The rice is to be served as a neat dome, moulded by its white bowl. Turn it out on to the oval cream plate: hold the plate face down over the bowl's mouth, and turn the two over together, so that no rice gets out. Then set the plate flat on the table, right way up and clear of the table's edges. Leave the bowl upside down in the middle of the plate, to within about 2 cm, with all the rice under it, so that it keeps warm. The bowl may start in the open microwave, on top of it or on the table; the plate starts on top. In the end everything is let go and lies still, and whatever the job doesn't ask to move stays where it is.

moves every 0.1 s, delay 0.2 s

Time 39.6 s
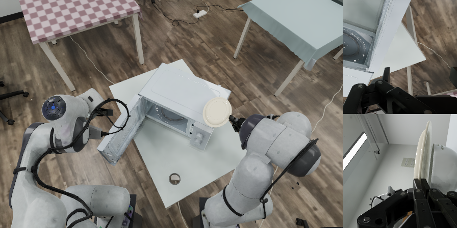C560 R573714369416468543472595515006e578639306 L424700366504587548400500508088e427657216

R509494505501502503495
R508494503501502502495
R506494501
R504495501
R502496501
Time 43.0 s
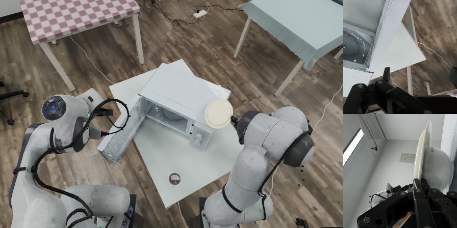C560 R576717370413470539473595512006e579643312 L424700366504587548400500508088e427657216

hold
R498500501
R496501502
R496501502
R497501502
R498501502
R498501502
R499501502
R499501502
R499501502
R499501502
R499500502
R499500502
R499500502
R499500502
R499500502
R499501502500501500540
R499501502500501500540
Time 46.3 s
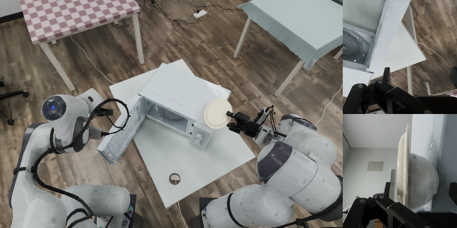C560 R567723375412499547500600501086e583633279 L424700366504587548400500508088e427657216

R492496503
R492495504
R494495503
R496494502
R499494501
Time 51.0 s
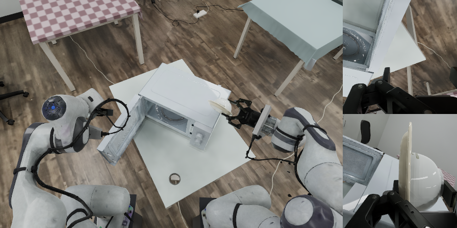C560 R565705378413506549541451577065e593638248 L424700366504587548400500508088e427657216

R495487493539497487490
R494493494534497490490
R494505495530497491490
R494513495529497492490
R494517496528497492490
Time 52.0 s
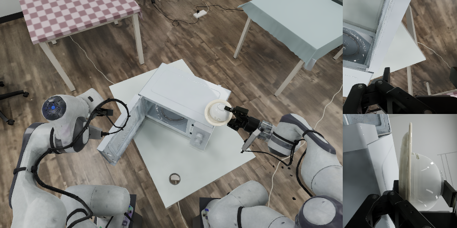C560 R565715377413503550506401515065e604643248 L424700366504587548400500508088e427657216

R496509500510497497490
R496508500509497498490
R496505500507497498490
R496504501506497499490
R497503501504497500490
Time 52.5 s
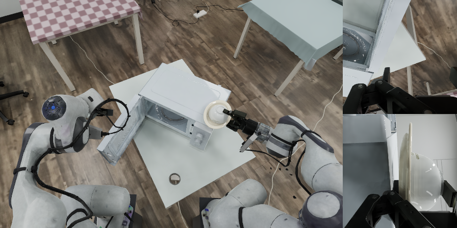C560 R565721376413501550501400504065e608644251 L424700366504587548400500508088e427657216

R497503501504497500490
R497503501503497500490
R497502501503497500490
R498501502503497500490
R498499502503497500490
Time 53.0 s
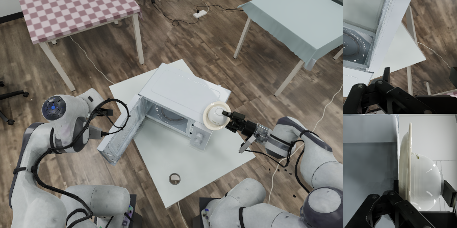C560 R564723376413501550500400503065e609645253 L424700366504587548400500508088e427657216

R498498502503497500490
R498498501503498500490
R498498501503498500490
R498498501503498500490
R498498501503498500490
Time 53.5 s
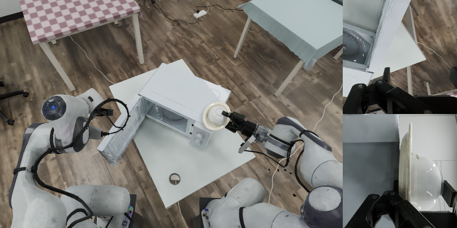C560 R564724376413501550501400503065e610645254 L424700366504587548400500508088e427657216

R498498501503498500490
R498498500503498500490
R498498500
hold
hold
hold
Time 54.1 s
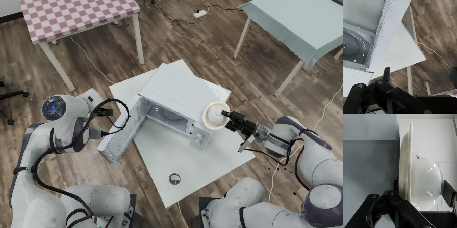C560 R564723377412500548500400500065e611645255 L424700366504587548400500508088e427657216

hold
R500499499500500500514
R501499499500500500512
R503499497499500500512
R506500496499500500508
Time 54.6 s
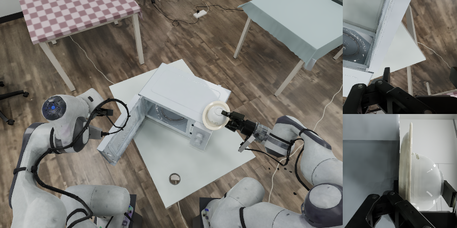C560 R564723377412500548500400500068e611645255 L424700366504587548400500508088e427657216

R512504494
R517506492
R520507491497502498500
R520507492497502498500
R516507493496501498500
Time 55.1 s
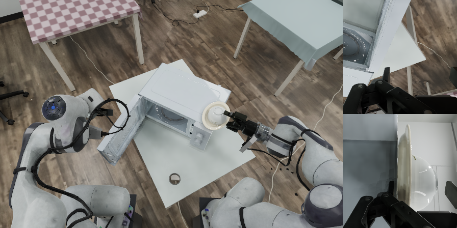C560 R566723375412499547500400498077e611645255 L424700366504587548400500508088e427657216

R513509495495501498500
R511510496495501498500
R511512496495501497500
R511513497494501496500
R510514497494501496500
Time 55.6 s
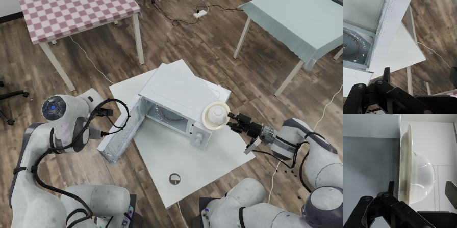C560 R570724373412501547498400498077e610645253 L424700366504587548400500508088e427657216

R509514498494501496500
R507514498494501496500
R506512498494501497500
R505511498494502498500
R505510499494502498500
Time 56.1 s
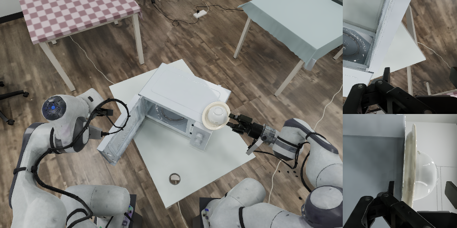C560 R572725373412503547495400499077e610645253 L424700366504587548400500508088e427657216

R505509499495502498500
R504509499495502498500
R503508499496501498500
R501507499497501498500
R499505499
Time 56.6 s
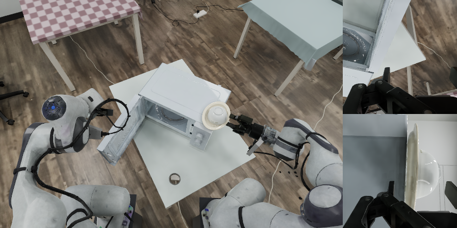C560 R573726373412505548495400502077e609644254 L424700366504587548400500508088e427657216

R499503500
R498501500
hold
hold
hold
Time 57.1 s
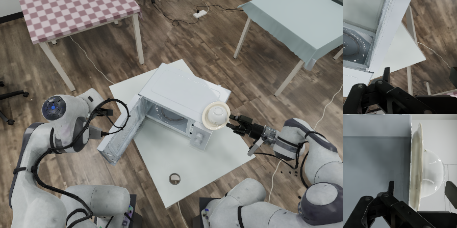C560 R573728373412508547493400504077e608643254 L424700366504587548400500508088e427657216

hold
R500498500
R500498501
R500498501
R500498501
R500498501501500501460
R500497501501500501460
R500497501501500501460
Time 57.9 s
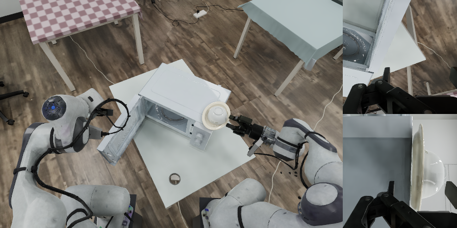C560 R573728372412508548493400504077e607643254 L424700366504587548400500508088e427657216

R500497501501500501460
R500497501501500501460
R500496501501500501464
R500496500501500501474
R501496500501500501488
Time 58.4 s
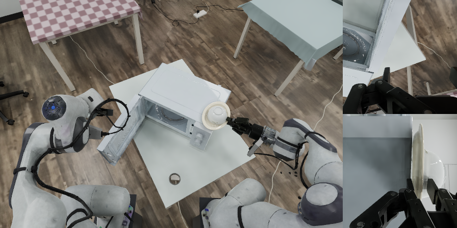C560 R573728372412508548493400504012e607643254 L424700366504587548400500508088e427657216

R502490499500500501491
R503485499500500500491
R511482494500500500491
R519480489
R527482484
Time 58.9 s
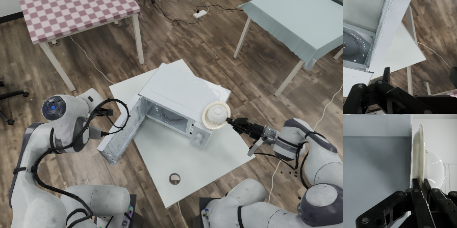C560 R574727373413510548491400504010e607643253 L424700366504587548400500508088e427657216

R533482481500499503491
R536482480501499504491
R537482479501498505491
R536487479501498505491
R534491479500498504491
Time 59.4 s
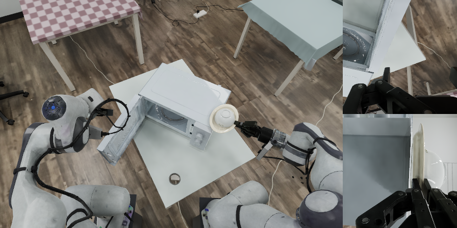C560 R584727367414512549489401505010e604643249 L424700366504587548400500508088e427657216

R530503480500498503491
R526513481500498503491
R516509488500497503491
R507515493501496502491
R500520496501496501491e526518500
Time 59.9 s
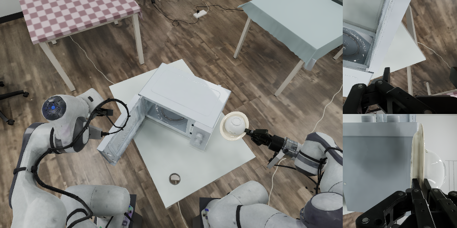C560 R597733357415513550489401508010e607645247 L424700366504587548400500508088e427657216

R499519499501496501491e524517499
R499524500501498500491
R498527500502498499491
R499523499
R497527499501498499491
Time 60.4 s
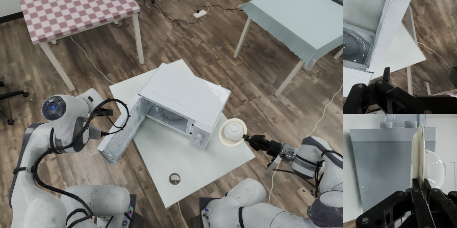C560 R596745355414517548486401510010e614649248 L424700366504587548400500508088e427657216

R496531498500499498491
R497526499
R496529499500499497491e519518500
R497532499500498496491
R498526500500498496491
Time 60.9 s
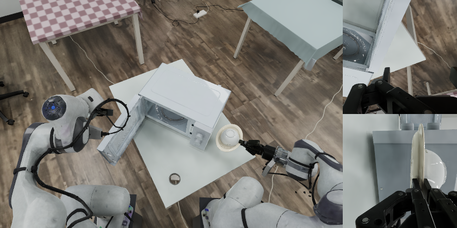C560 R595758354415521548482402513010e620654249 L424700366504587548400500508088e427657216

R498529501500499495491
R497532501499499494491
R498529500499498494491
R498526500499498494491
R499522501499498494491e509509506
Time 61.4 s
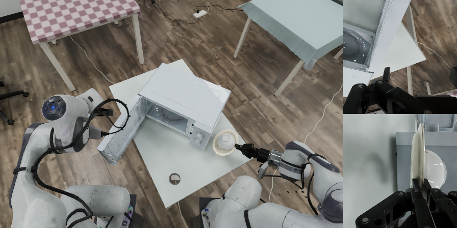C560 R593773354417531546474405517010e626660251 L424700366504587548400500508088e427657216

R500519501499498494491e507507505
R501515501500498496491
R502512501
R504508501
R505506501
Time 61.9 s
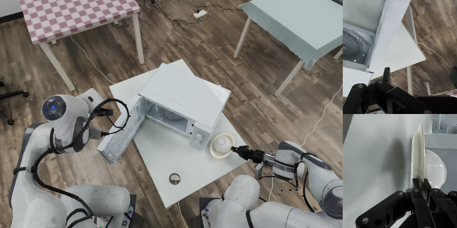C560 R591782354419537544468407519010e630663253 L424700366504587548400500508088e427657216

R506505502
R508504503
R509503503
R509503504
R509502504
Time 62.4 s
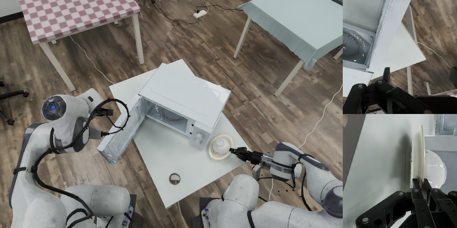C560 R590786353418537544469407520010e632666254 L424700366504587548400500508088e427657216

R509503503
R509502503
R510501502
R510500502
R510500502
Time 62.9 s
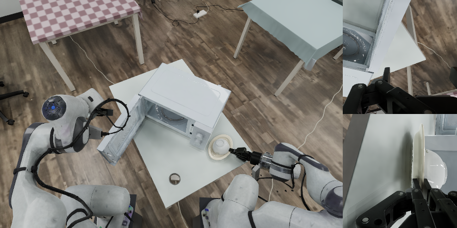C560 R590787354418536545470407519010e633668254 L424700366504587548400500508088e427657216

R510500502
R510500502
R509499502
R507499501
R504498500
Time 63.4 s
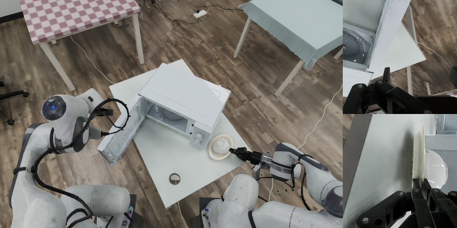C560 R591787354418537544468407518009e633668254 L424700366504587548400500508088e427657216

R501498498
R499497498
R498497498
R498497498
R498498498
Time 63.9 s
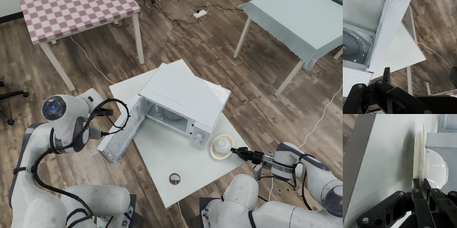C560 R593787354418537544467407518009e633668255 L424700366504587548400500508088e427657216

R499498499
hold
hold
hold
R500501499499500499527
R500502499498500498527
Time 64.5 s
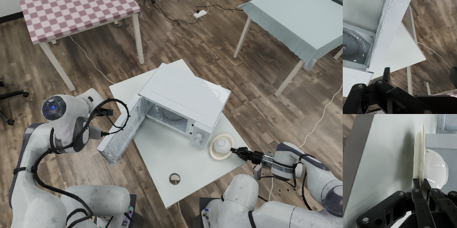C560 R592787354418537544468407518009e633668255 L424700366504587548400500508088e427657216

R499504500498500497527
R500506500497501495517
R500508500497501494505
R499510500496501493500
R499512500496501492500
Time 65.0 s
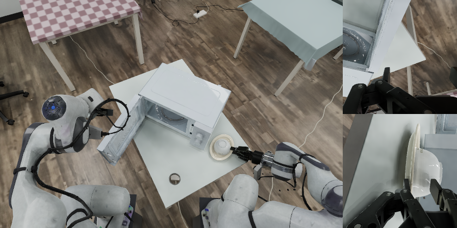C560 R592786355418537544468407517036e633668255 L424700366504587548400500508088e427657216

R498513499495500492500
R501511496495500493500
R504509494495500493500
R508508492496501494500
R510508490496501494500
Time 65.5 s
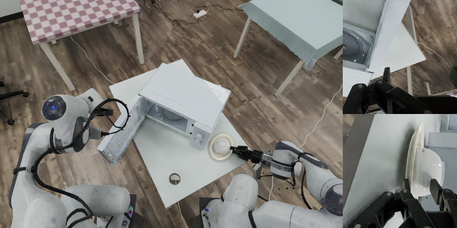C560 R592788355419539543465408518036e633668256 L424700366504587548400500508088e427657216

R512507489496501495500
R514507489496501496500
R518499487497501496500
R523491485497501497500
R524478485497501496500
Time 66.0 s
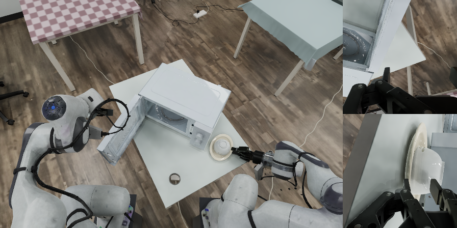C560 R594788354420541543463409519036e632665256 L424700366504587548400500508088e427657216

R522466485497501496500
R519459486496501496500e461460486
R517457487495501495500e456458488
R511473489495502496500
R505490490495503496500
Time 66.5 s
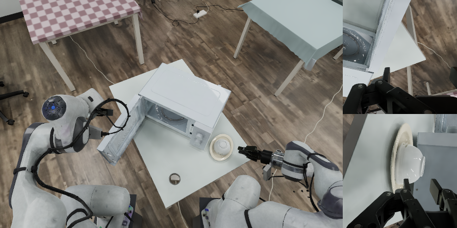C560 R601776351419540543464408517036e625658253 L424700366504587548400500508088e427657216

R500502492495503497500
R498506496496503498500
R499506498497504499500
R501505499497504498500
R502505500497504498500
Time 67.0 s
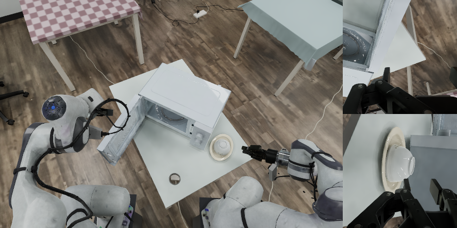C560 R602770349419543541461410518036e619652251 L424700366504587548400500508088e427657216

R502504500498503498500
R501503500
R501502501
hold
hold
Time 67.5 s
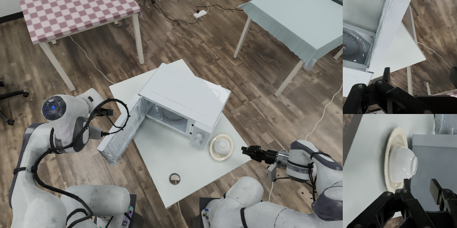C560 R603771348421545542461411522036e618652251 L424700366504587548400500508088e427657216

hold
hold
hold
hold
hold
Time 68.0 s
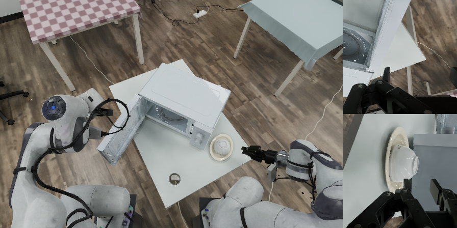C560 R603771348421545542460411522036e617651251 L424700366504587548400500508088e427657216

hold
hold
hold
hold
hold
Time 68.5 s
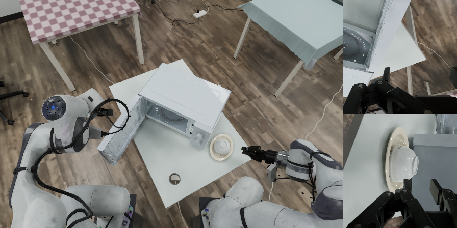C560 R603771348421545542460411522036e617651251 L424700366504587548400500508088e427657216

hold
hold
hold
hold
hold
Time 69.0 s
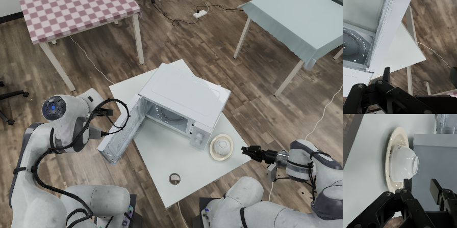C560 R603771348421545542460411522036e617651251 L424700366504587548400500508088e427657216

done
